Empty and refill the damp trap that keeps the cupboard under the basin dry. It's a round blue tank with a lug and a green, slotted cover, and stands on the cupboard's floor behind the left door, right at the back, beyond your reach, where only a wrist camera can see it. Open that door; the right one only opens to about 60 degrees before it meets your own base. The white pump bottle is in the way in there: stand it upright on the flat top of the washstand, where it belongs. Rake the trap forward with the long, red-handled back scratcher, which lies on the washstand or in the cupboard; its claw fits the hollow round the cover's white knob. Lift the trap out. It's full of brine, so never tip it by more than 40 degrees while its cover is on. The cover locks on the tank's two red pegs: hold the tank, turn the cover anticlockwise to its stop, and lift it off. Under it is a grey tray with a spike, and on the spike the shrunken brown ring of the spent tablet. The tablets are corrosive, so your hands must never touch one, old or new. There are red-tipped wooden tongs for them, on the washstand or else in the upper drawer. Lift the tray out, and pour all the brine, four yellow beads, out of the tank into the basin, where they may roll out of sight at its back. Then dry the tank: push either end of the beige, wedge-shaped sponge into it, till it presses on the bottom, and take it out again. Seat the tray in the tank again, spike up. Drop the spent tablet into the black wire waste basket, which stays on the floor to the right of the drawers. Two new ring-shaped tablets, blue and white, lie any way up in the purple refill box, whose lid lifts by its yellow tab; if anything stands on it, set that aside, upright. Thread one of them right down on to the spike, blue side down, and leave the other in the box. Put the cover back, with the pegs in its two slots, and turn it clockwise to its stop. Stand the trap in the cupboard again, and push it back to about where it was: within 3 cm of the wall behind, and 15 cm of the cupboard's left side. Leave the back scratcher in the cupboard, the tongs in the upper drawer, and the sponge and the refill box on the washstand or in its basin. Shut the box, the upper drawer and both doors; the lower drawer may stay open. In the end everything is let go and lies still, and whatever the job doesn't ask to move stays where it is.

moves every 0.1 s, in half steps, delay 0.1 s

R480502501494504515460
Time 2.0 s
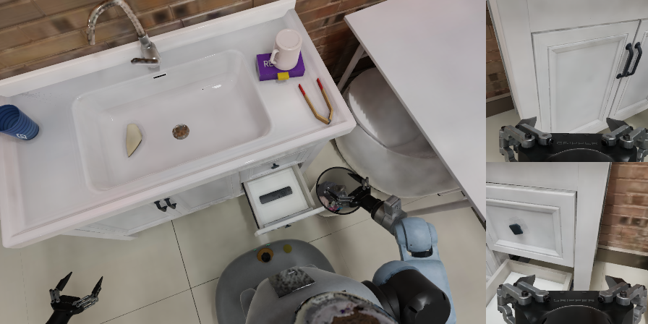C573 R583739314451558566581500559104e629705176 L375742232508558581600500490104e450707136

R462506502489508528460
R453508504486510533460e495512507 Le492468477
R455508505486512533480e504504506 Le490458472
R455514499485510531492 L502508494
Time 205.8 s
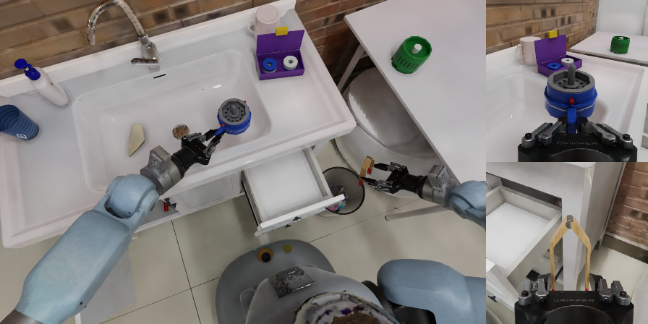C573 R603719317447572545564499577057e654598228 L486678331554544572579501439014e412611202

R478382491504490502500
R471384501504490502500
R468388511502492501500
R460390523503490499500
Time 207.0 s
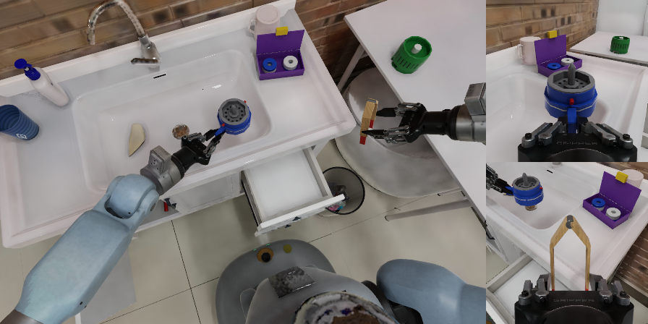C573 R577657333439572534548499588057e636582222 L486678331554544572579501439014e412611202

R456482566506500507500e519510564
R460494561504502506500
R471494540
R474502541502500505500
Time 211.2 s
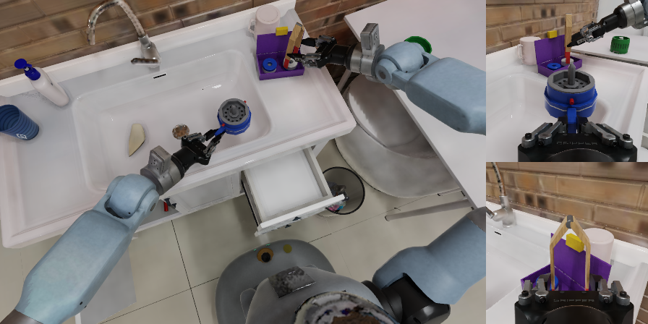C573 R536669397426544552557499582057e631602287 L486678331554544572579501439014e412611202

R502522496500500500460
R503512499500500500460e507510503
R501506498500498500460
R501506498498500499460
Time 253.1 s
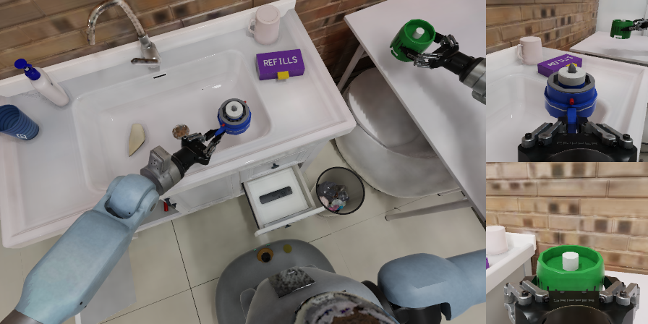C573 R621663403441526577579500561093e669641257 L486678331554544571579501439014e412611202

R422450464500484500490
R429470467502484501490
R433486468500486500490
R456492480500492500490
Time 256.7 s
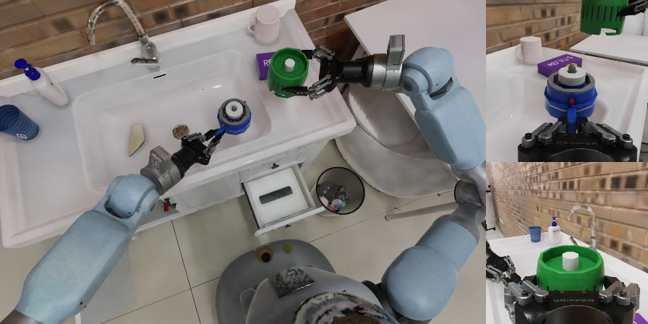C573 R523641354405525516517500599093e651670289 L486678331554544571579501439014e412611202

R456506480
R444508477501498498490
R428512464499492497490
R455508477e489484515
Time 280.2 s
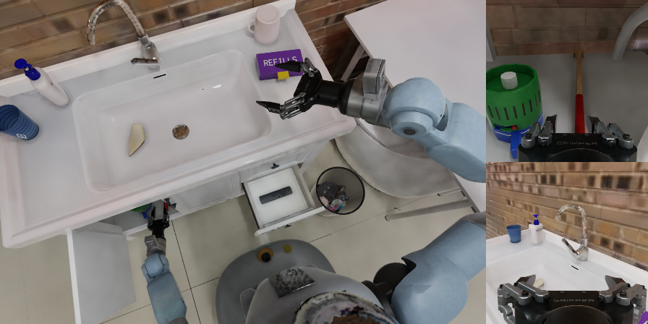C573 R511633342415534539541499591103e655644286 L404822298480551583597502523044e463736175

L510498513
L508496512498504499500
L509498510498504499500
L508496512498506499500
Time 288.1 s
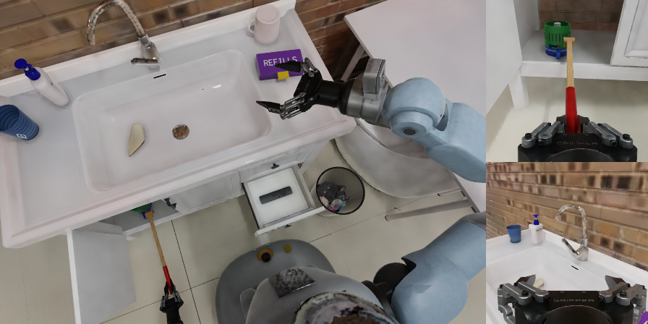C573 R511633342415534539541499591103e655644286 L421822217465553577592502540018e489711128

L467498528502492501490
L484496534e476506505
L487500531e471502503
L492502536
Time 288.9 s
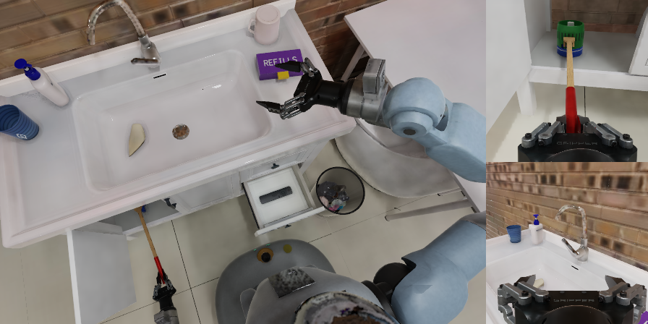C573 R511633342415534539541499591103e655644286 L411823229461553575589502545018e483716133

L473498560
L476502559500504500490
L474502558
L472502558500504500490
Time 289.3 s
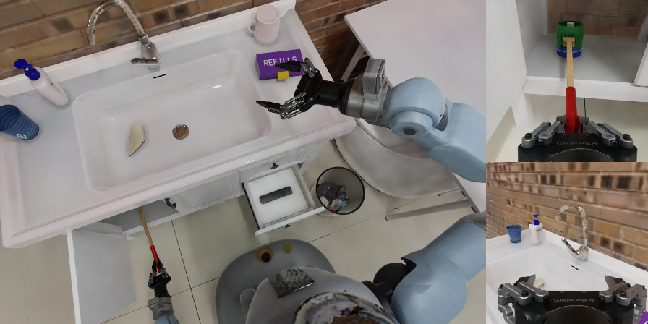C573 R511633342415534539541499591103e655644286 L405822240462553576590502543018e478720138

L474502558
L473502556500504500490
L475502557
L473502556500504500490
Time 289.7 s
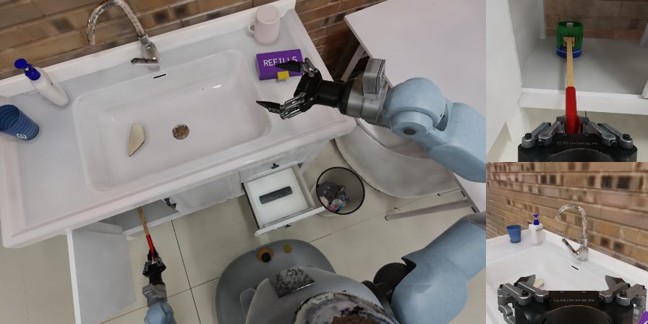C573 R511633342415534539541499591103e655644286 L399822251464553577591502542018e472724145

L474504558
L472502558500504500490
L475502557
L473502556499504502490
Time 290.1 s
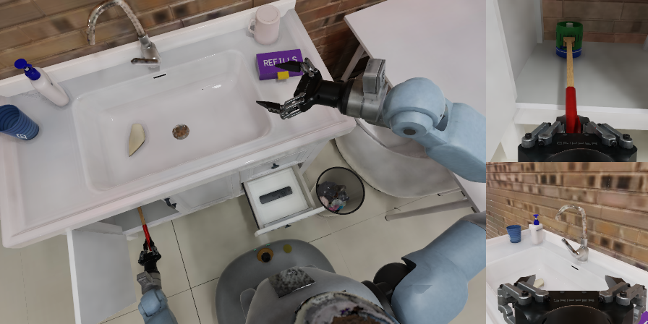C573 R511633342415534539541499591103e655644286 L393822263465553578592502540018e467728153

L474504558
L472504558498504499490
L484502534
L486502529
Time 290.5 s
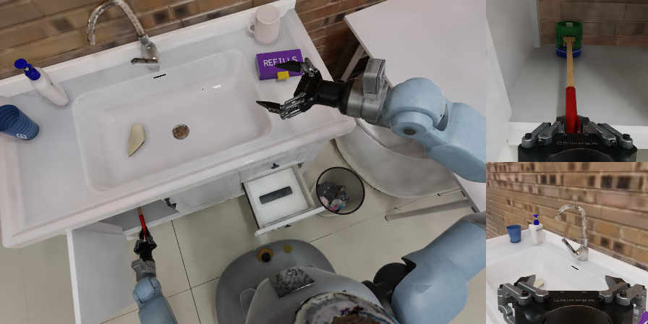C573 R511633342415534539541499591103e655644286 L388822273466553578592502538018e461731162

L488508530e493510534
L486502535500504500490
L491500522
L491502516
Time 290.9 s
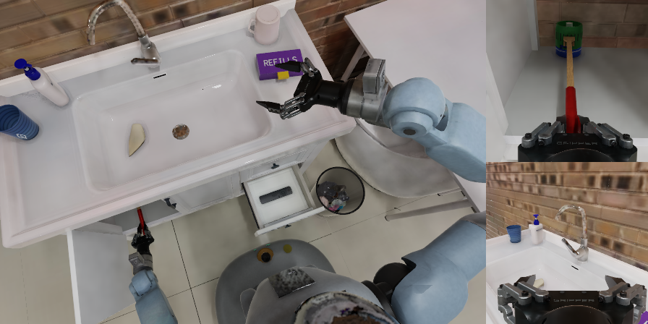C573 R511633342415534539541499591103e655644286 L385822279468553578593502537018e459732167

L493504517
L492502519
L494500515
L497502514
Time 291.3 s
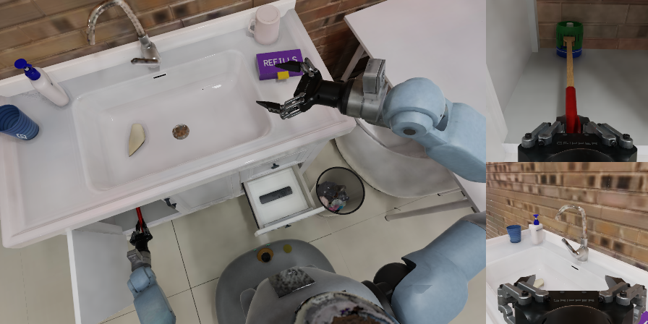C573 R511633342415534539541499591103e655644286 L383823282468553579593502537018e458732170

L497502514
L497502514
L497502512
L500504506
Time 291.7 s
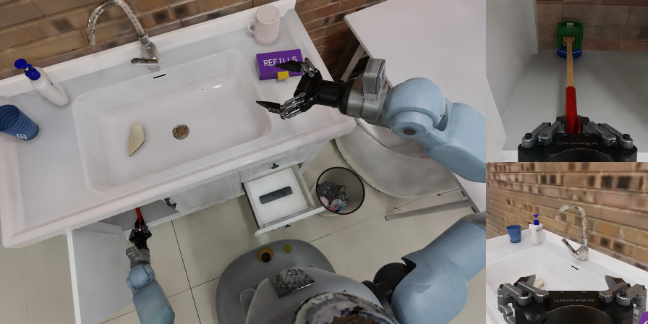C573 R511633342415534539541499591103e655644286 L382822284468553579593502537018e457733173

L501504503
hold
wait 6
L531502504500504500490
L560504507500506500490
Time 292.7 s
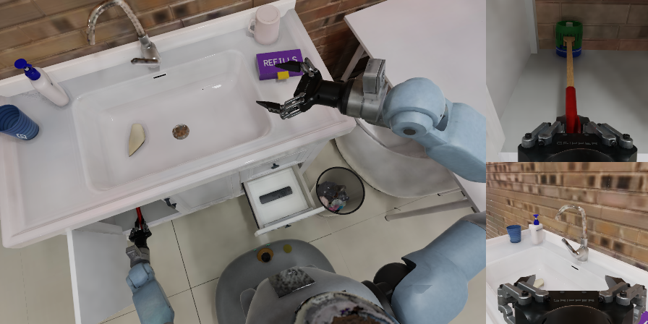C573 R511633342415534539541499591103e655644286 L382823285468553579593502536018e457733173

L560504507
L548510526501508498490
L539512548500510500490
L533512550502508501490
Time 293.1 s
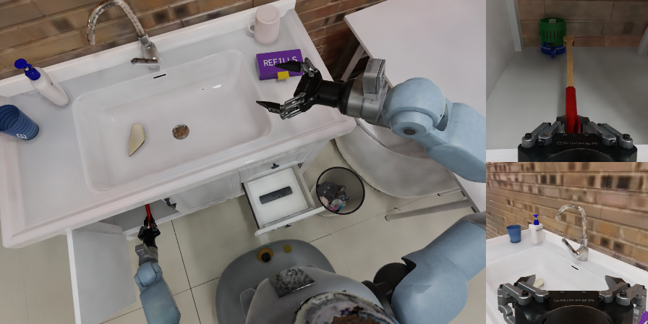C573 R511633342415534539541499591103e655644286 L393825289472553580595502531018e459734173

L519518555503506499490
L504526560500504500490
L497522561500504500490
L499520540
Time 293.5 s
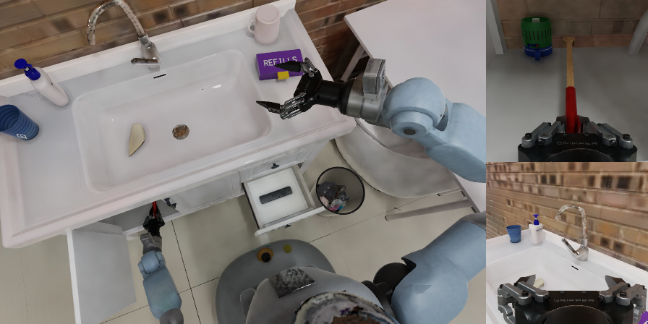C573 R511633342415534539541499591103e655644286 L396828300476553582596502527018e458735183

L498522521
L501524507
L503520503
L501512498498500499519
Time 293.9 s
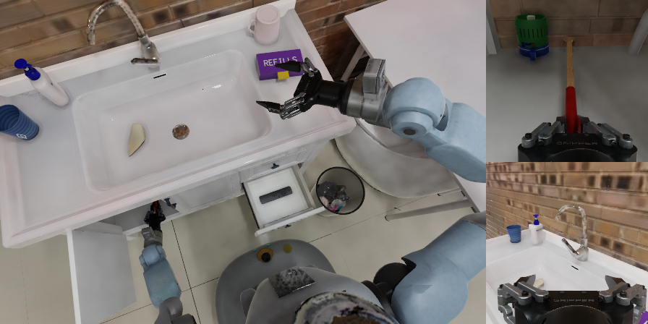C573 R511633342415534539541499591103e655644286 L395832305477553582597502526018e456735191

L503504499500500500519
L504500502500500500516
L502502501500500500505
hold
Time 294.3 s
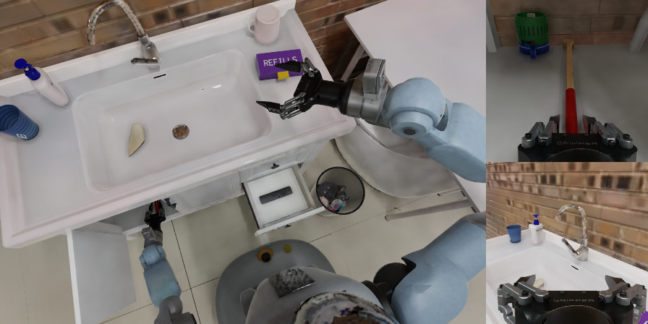C573 R511633342415534539541499591103e655644286 L395833305477553582597502526035e456735192

hold
L503502499
L506468490
L508432481
L501442487
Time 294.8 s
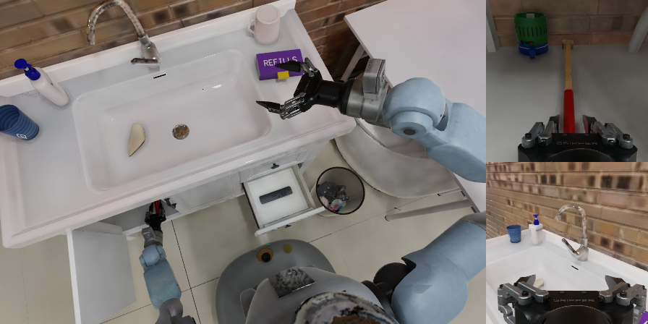C573 R511633342415534539541499591103e655644286 L396830303477554581597502526036e457735189

L499472502
hold
hold
hold
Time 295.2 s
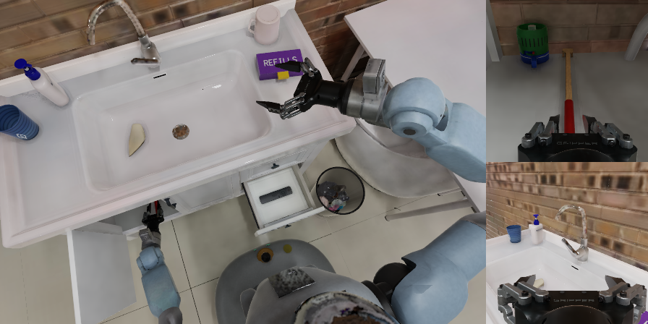C573 R511633342415534539541499591103e655644286 L396824303477553582597502526036e457735181

L508492471
L516482444496500498500
L519478428
L510478454
L512480455498500499500
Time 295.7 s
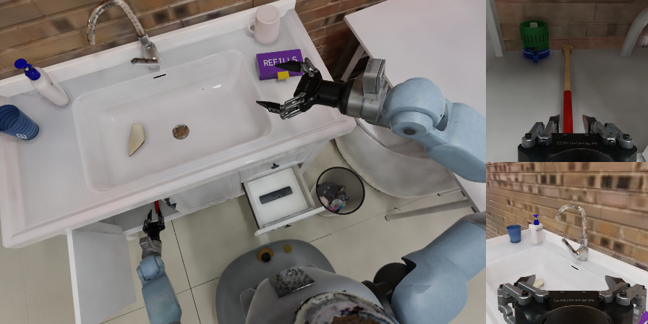C573 R511633342415534539541499591103e655644286 L399822293477554581597502526036e460733171

L515474443
L517474431496502500500
L513484453
L510478454
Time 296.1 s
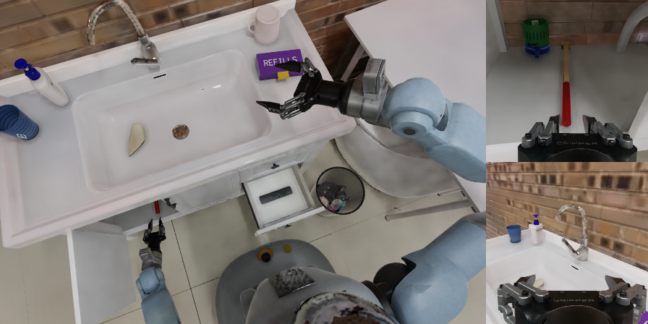C573 R511633342415534539541499591103e655644286 L402818282478556580597502525036e462730159

L515474443498500499500
L516476429
L510480454e520482461
L508482454497502501464e518480462
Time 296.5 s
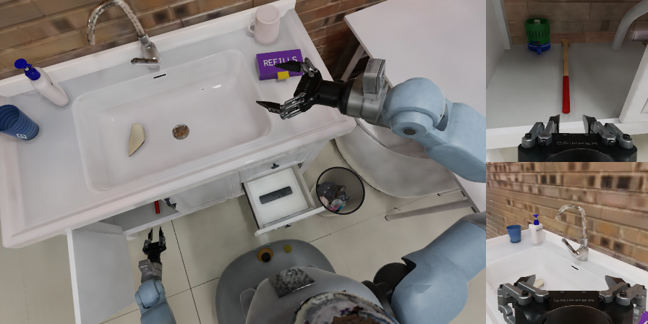C573 R511633342415534539541499591103e655644286 L405814271479558579597502525036e464725149

L508476443496502498464
L510476428496502498476
L504482452
L504482452497502501500
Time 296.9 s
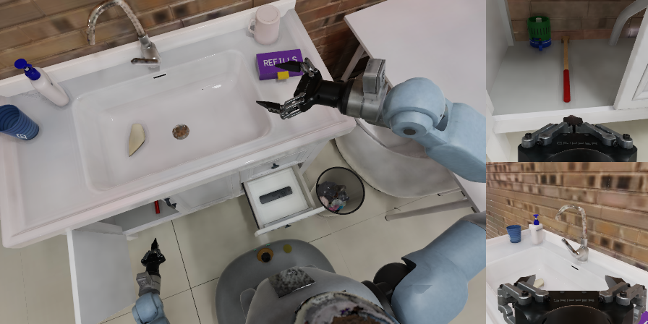C573 R511633342415534539541499591103e655644286 L407810260480559578597502524000e467719140

L502474442496504500500
L502474427496504500500
L500482452
L498484452496502500500
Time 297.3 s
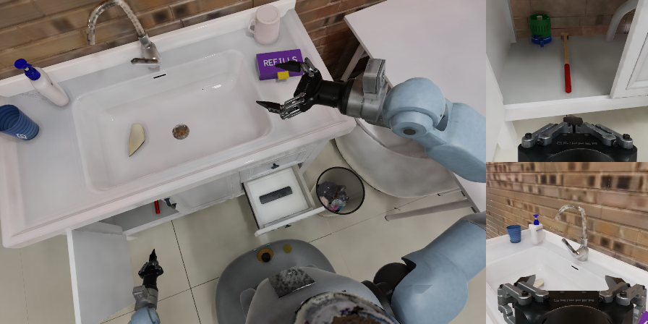C573 R511633342415534539541499591103e655644286 L407806248481561577598502522000e468712132

L496476442496504498500
L493476428496504500500
L494484450e512474477
L498484452497502501500e513474479
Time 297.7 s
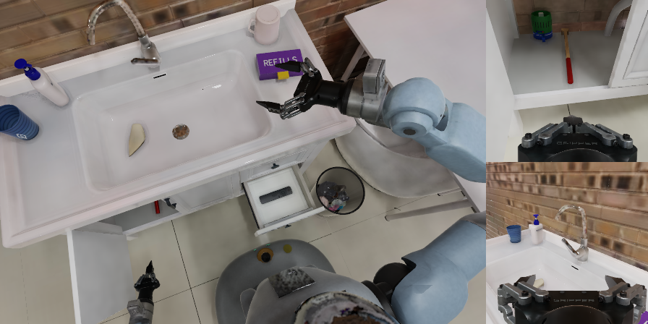C573 R511633342415534539541499591103e655644286 L407802237483563575598502520000e469705126

L497478443496504498500
L493476426494504498500
L492482451
L496484451497504501500
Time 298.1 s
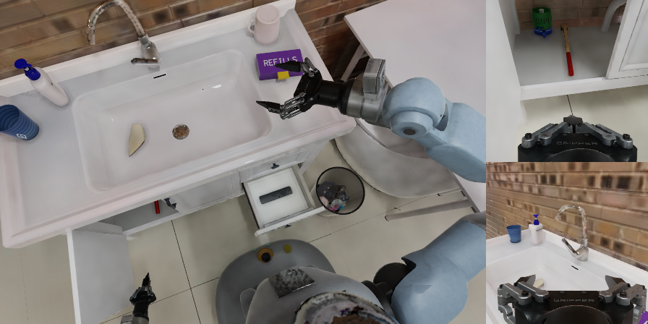C573 R511633342415534539541499591103e655644286 L406799226485565574598502518000e470698121

L498478441497504501500
L492478425494504500500
L496484451
L494484452497502501500e512478487
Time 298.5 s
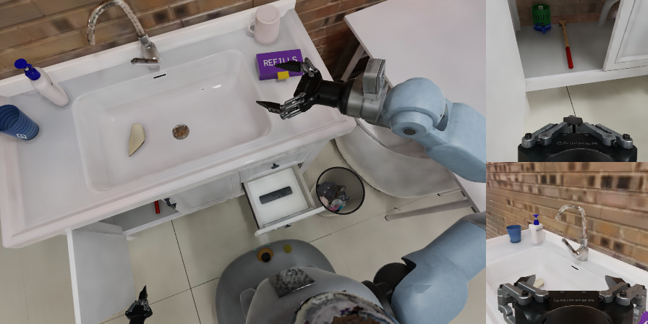C573 R511633342415534539541499591103e655644286 L406795214488567573599502515000e471691117

L496480440496504500500e515472485
L492480423494502500500
L491486447
L487488447496504500500
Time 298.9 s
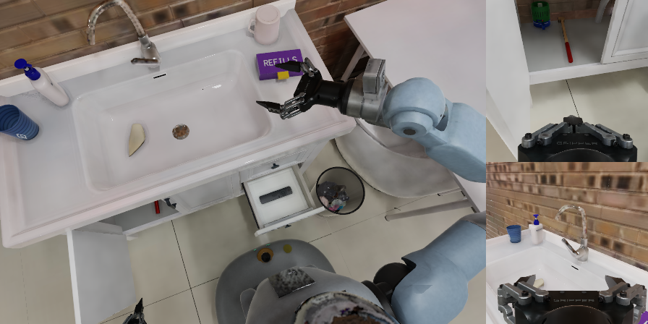C573 R511633342415534539541499591103e655644286 L405791203489569572599502513000e473685114

L481480440497508501500
L471478428496508500500
L479488450496504500500
L460494466497510501500
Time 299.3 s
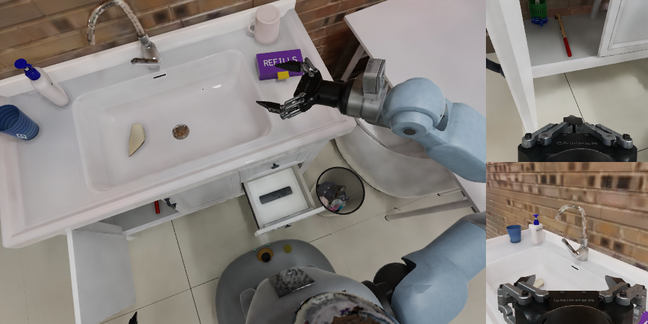C573 R511633342415534539541499591103e655644286 L402788193493570571600502508000e470681113

L445492471500518500500
L423492466499518502500
L448496474497510501500
L445498482497512501500
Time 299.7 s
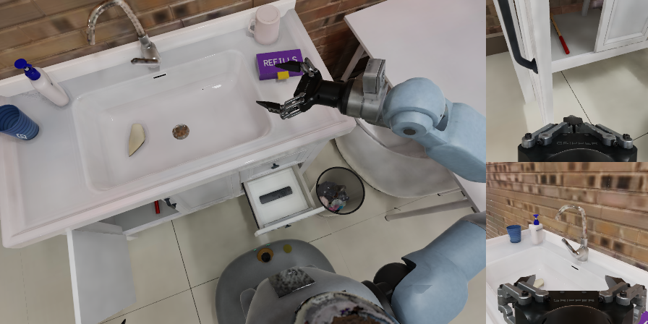C573 R511633342415534539541499591103e655644286 L392786187501571571600502496000e459681117

L439496486500520500500
L419494486499520502500
L448500485497510501500
L465502518499508502500
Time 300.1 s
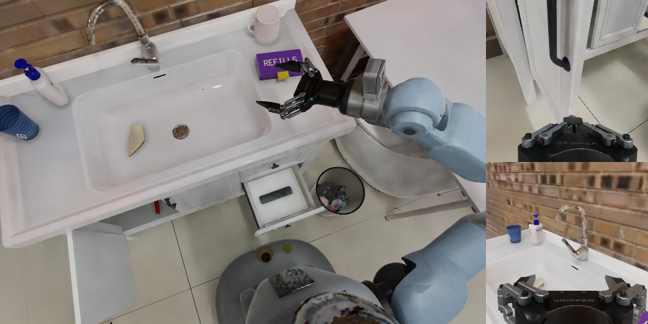C573 R511633342415534539541499591103e655644286 L380784185510571570599502483000e446683124

L476502548500512500500
L469496571502516501500
L480500544500510500500
L503502534500504500500
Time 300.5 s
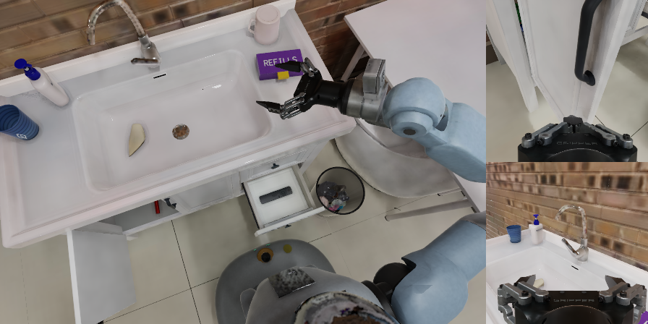C573 R511633342415534539541499591103e655644286 L375784195515571569597503476000e438685130

L523504538501504498500
L540500540
L545500527
L558500522503498499500
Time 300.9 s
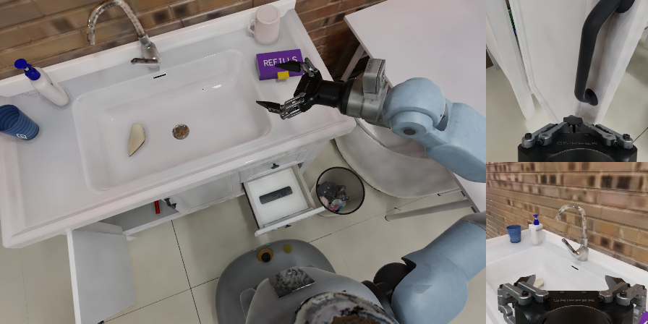C573 R511633342415534539541499591103e655644286 L379785201517570569596503474000e438685130

L569498528
L557498523503500499500
L554496531504498500500
L556496538504496500500
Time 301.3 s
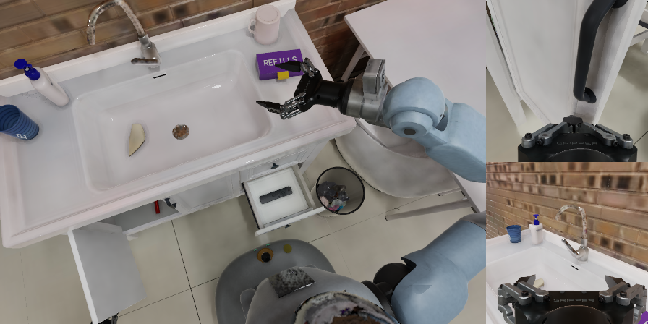C573 R511633342415534539541499591103e655644286 L390785206515569571597503476000e446684125

L560496538
L557496541505500498500
L559498546505496498500
L556500542
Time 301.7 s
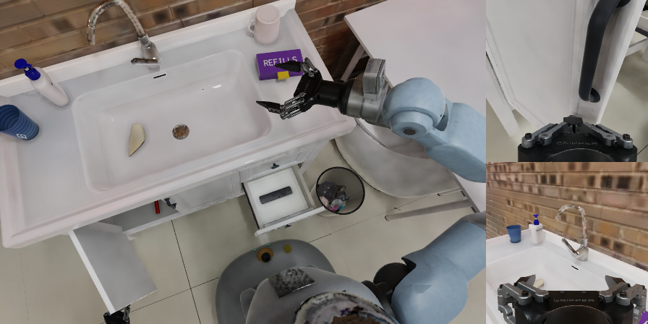C573 R511633342415534539541499591103e655644286 L400785213513567573598503479000e452685121

L554496548505498498500
L552498553505498498500
L549498550505498498500
L544496557
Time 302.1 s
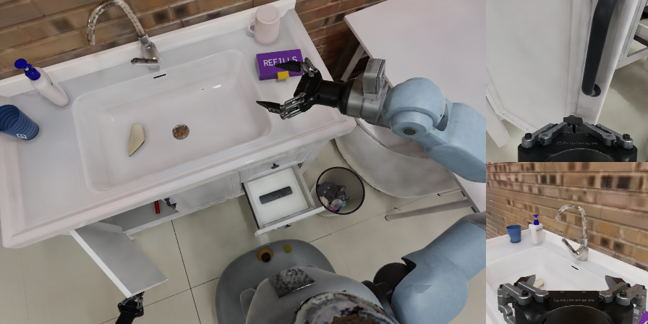C573 R511633342415534539541499591103e655644286 L409785222512565575598502482000e457687120

L544498561504496500500
L541494558505498498500
L539496559505498498500
L531498567504496500500
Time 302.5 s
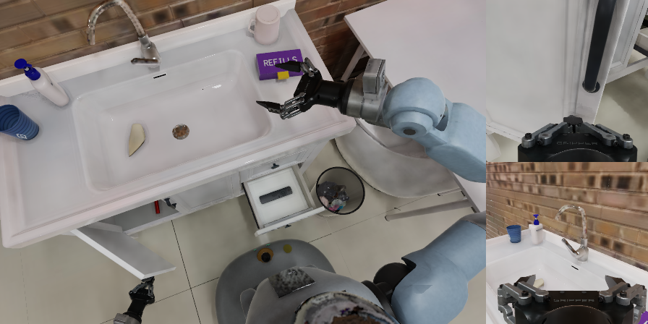C573 R511633342415534539541499591103e655644286 L417785233510563577599502485000e459690120

L533496563505498498500
L527494565507498499500
L523496570506496500500
L524496564
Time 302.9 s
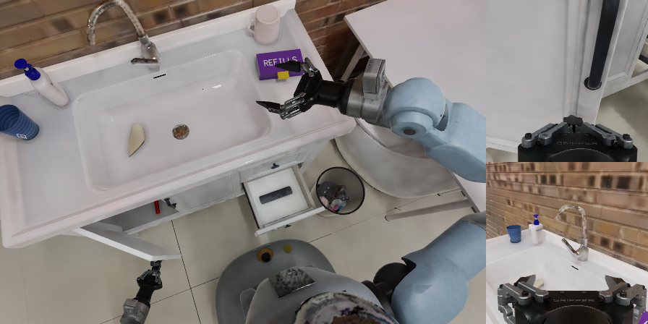C573 R511633342415534539541499591103e655644286 L421785245508561579599502488000e460696123

L518494566504498500500
L512498572504496500500e503546529
L513496568504498500500e505544530
L507494568507498499500
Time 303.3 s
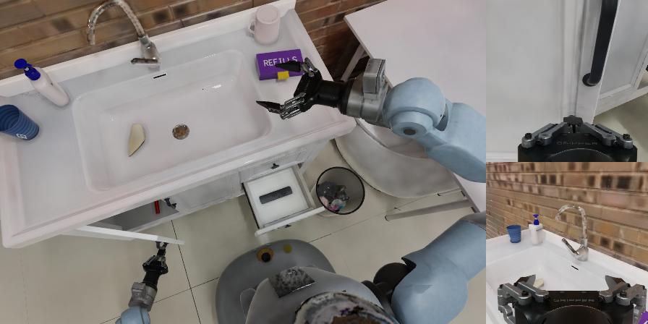C573 R511633342415534539541499591103e655644286 L424785258506559580600502491000e460703128

L501496572507496499500
L500498565
L496498563503496499500
L492500562504496502500
